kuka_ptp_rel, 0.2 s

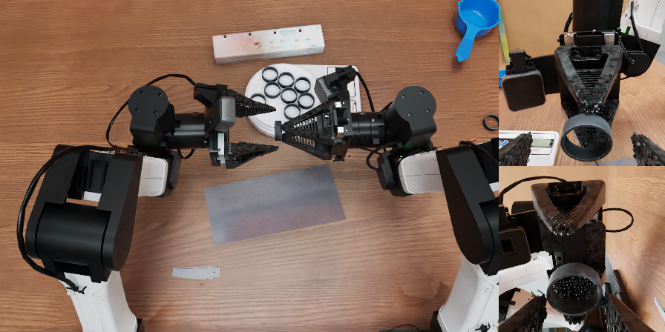R joints 12 114 43 75 -79 95, 334 -7 169, 0 100 -1, -3 -1 -100, 30. L joints -10 116 45 70 80 1, 340 21 170, -1 -100 0, -100 1 -1, 59. Camera 21 46 901, 33 1 -94, -2 -100 -1

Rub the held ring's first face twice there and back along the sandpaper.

R: PTP_REL {A1 0.08, A2 -0.07, A3 0.00, A4 -0.06, A5 0.10, A6 -0.04}
R: GRIP(0.0)
L: GRIP(59.9)
